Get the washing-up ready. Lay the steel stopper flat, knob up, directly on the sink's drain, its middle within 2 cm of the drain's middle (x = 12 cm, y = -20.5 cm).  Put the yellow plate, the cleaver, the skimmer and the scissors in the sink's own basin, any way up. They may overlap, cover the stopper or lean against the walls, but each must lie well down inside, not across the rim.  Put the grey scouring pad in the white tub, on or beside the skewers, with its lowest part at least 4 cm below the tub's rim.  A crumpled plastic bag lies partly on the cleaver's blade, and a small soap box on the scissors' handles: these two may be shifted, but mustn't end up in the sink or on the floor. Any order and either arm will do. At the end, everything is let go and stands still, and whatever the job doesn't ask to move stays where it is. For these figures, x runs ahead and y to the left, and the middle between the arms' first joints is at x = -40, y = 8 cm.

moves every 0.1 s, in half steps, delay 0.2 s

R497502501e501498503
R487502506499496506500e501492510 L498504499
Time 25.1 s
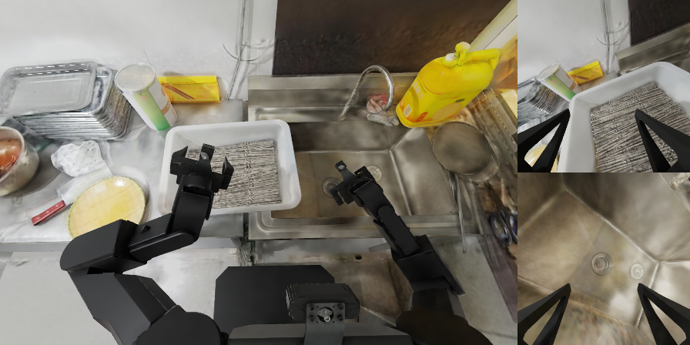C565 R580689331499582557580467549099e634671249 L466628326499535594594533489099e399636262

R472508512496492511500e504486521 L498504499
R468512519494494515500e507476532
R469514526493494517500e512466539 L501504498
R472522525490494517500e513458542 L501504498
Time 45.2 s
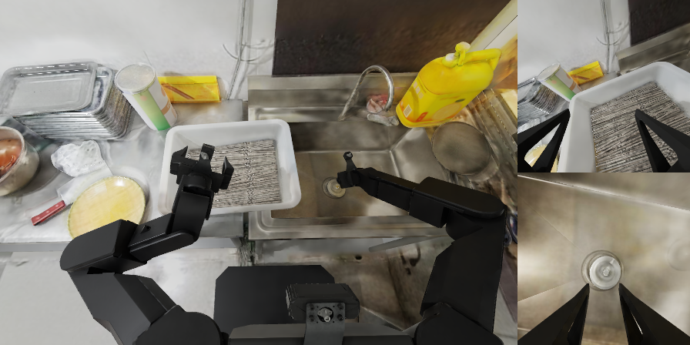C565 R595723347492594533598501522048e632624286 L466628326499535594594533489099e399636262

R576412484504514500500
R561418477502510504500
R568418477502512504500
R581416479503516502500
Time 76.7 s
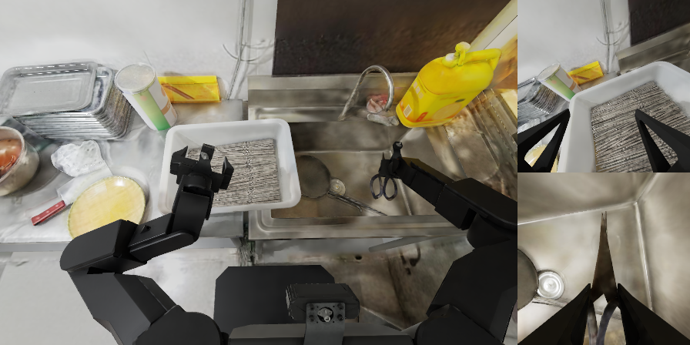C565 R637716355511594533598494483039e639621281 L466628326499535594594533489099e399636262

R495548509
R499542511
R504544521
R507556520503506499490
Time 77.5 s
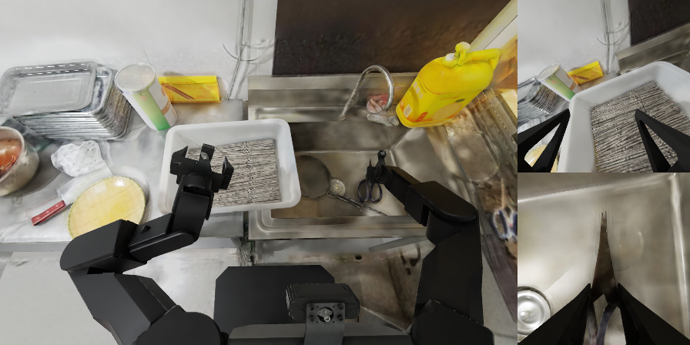C565 R634739358511594533598495483039e625638288 L466628326499535594594533489099e399636262

R514516508
R509502505
R507490508503504499520
R507488508502504501520
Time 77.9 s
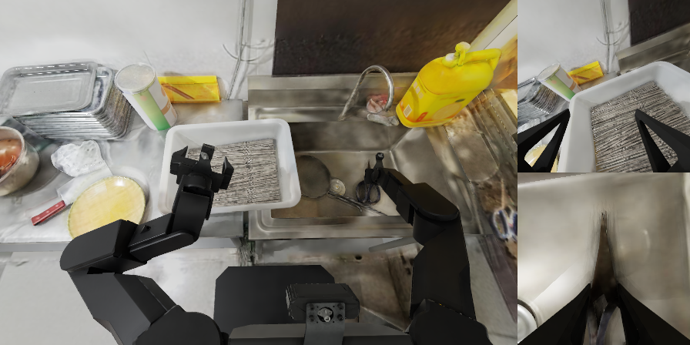C565 R635744359512594533598494483039e620643289 L466628326499535594594533489099e399636262

R504488509503502502518
R506488510
R505488507
R505488507
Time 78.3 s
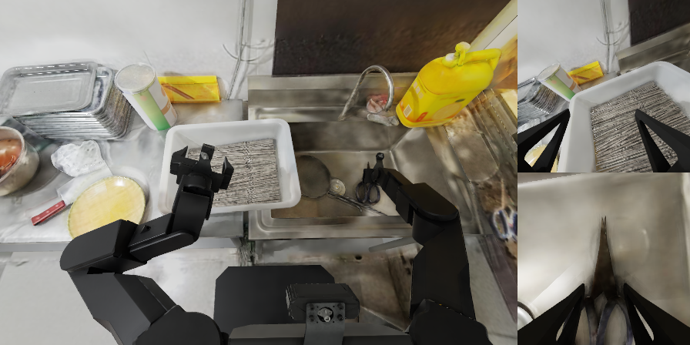C565 R636744359512594533598493482057e620643289 L466628326499535594594533489099e399636262

R502490508
R500448507
R497406505
R483372513504496505500
R485364519505496503500
R481420510503492502500
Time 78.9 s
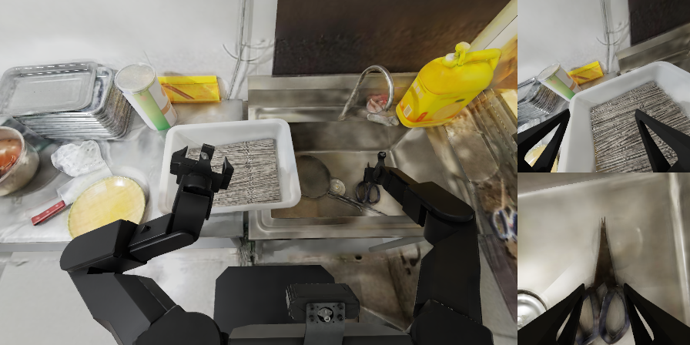C565 R635736358514594532597493479057e626637287 L466628326499535594594533489099e399636262

R479472504503492502500
R498498496
hold
R502498497
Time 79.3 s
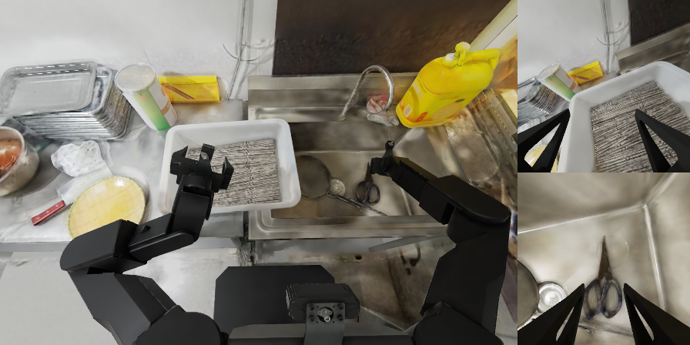C565 R634722360512593535598495480057e633627285 L466628326499535594594533489099e399636262

hold
R499484506501486491530
R497470514503474483530
R493454524506470481517
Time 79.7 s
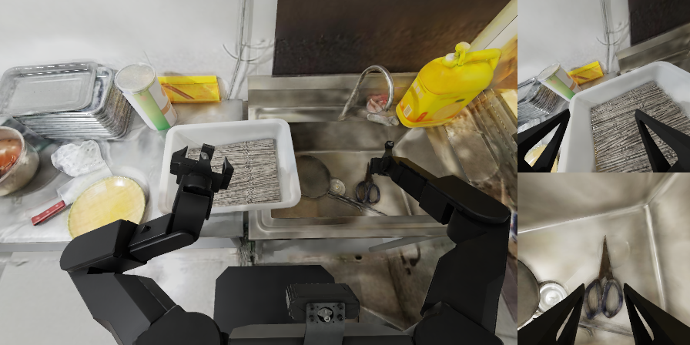C565 R634722360513593535598493482064e633626285 L466628326499535594594533489099e399636262

R489440535509470480500
R493442533508470482500
R494448527506470481500
R498450524507472479500
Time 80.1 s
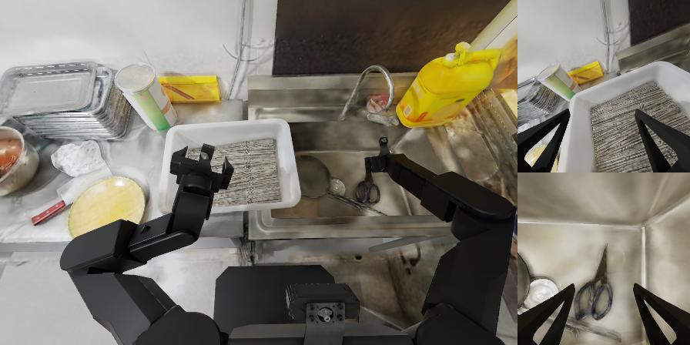C565 R632716364518590540598480502086e633623287 L466628326499535594594533489099e399636262

R495448525506470481500
R495446525506470481500
R499446525507472479500
R499446525507472479500
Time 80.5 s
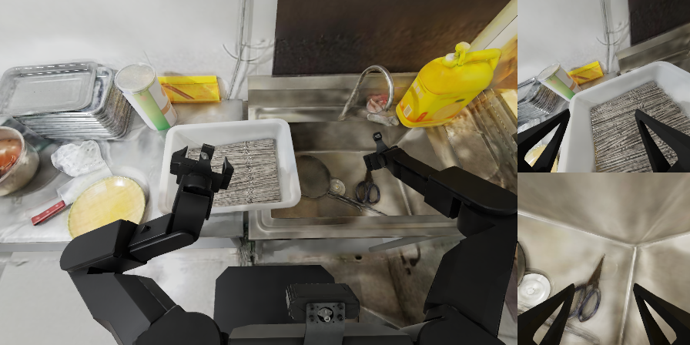C565 R630709368521586547591465522086e632618288 L466628326499535594594533489099e399636262

R498448524506472481500
R498448524506472481500e513482489
R497446526509470480500e517486487
R496448523508474486500
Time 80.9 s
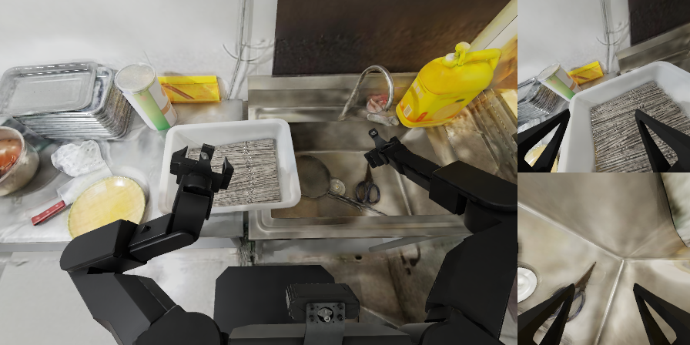C565 R629702373524581554577451540086e631613289 L466628326499535594594533489099e399636262

R501452519506474481500
R500440528509472480500
R496442528508472482500
R498446524507472479500e513486489
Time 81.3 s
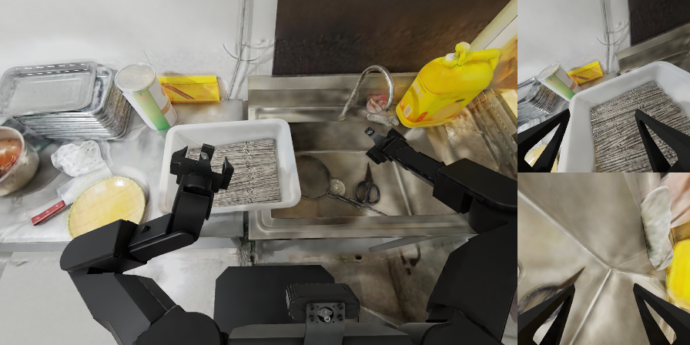C565 R628695377522575562560440552086e632610288 L466628326499535594594533489099e399636262

R498448524507472479500e514490487
R497448526510476487500
R507454520506474481500
R507444525507474479500
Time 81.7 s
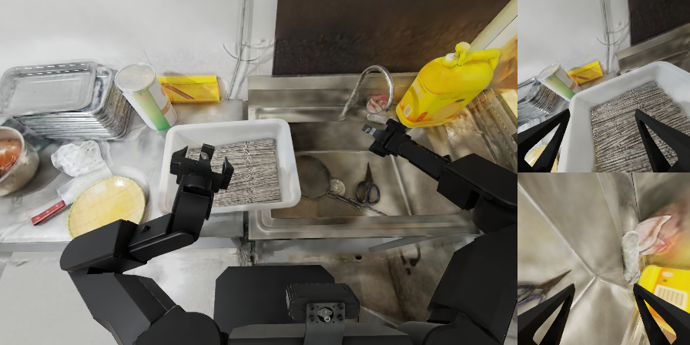C565 R625686382517570569538430561086e633606288 L466628326499535594594533489099e399636262

R506436529510474478500e507480492
R511454520508488486500e509492492
R507474511
R512488502
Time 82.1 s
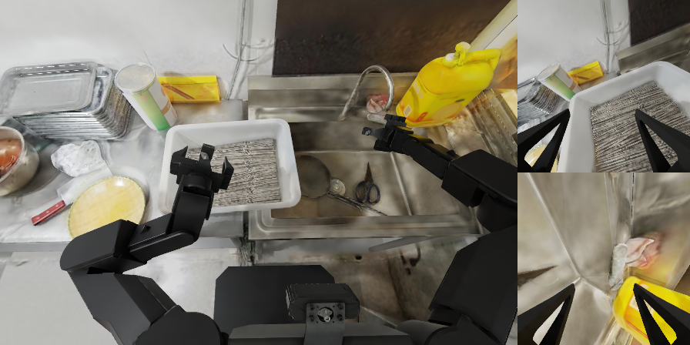C565 R624680385513566574514425564086e633604287 L466628326499535594594533489099e399636262

R511490501
R511488501
R511490501
R511490501
R511490501
R511490501
R511490501
R509492501
R504494500
hold
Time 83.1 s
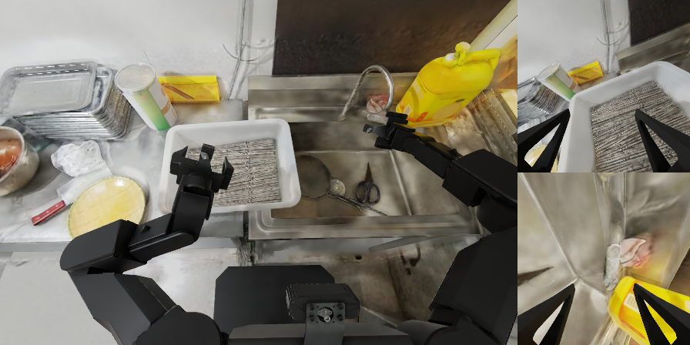C565 R624678386513565575515424563086e633603287 L466628326499535594594533489099e399636262

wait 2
R496514528500500500496
R492530551
R493526544
R476538542
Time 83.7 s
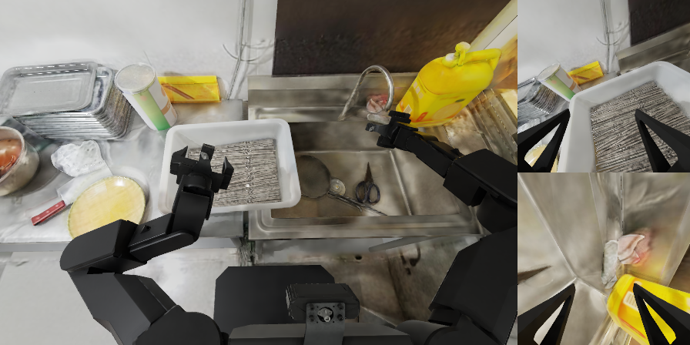C565 R628678388514564575516423562084e632604288 L466628326499535594594533489099e399636262

R484540553
R499534541
R497530526
R494532522e462538518
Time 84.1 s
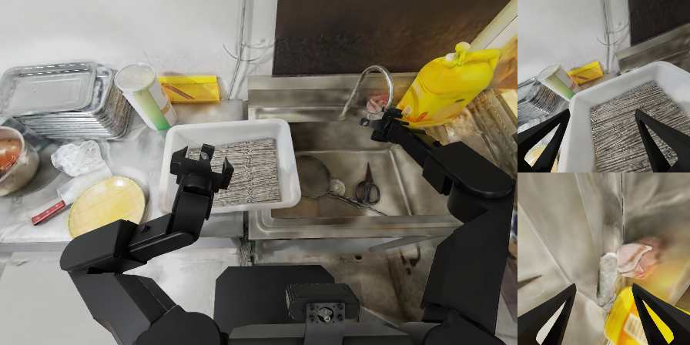C565 R625684398514564575516423562083e621610296 L466628326499535594594533489099e399636262

R508544518
R499550513
R486540508
R488530505
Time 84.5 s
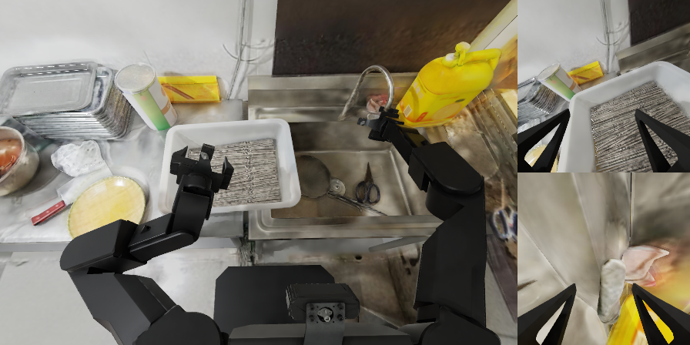C565 R626689402514564575516423562083e614617300 L466628326499535594594533489099e399636262

R497514498498498499487
R500502493498498499487
R493494492500498500480
R486492492500496500487
